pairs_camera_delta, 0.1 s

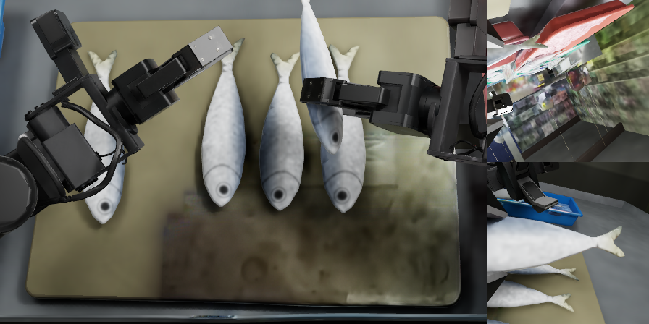R 91 -74 724, -79 -15 59, 58 12 81, 52. L -23 -130 694, 84 -54 -6, 1 13 -99, 73. Camera 1624, -10 -30 -95

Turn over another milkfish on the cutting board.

R: position x=-9 y=-7 z=-5 rotation rx=+0.3 ry=-4.2 rz=+1.3 grip=-7 | L: position x=+3 y=-1 z=+2 rotation rx=-3.0 ry=+0.8 rz=+0.0 grip=+1
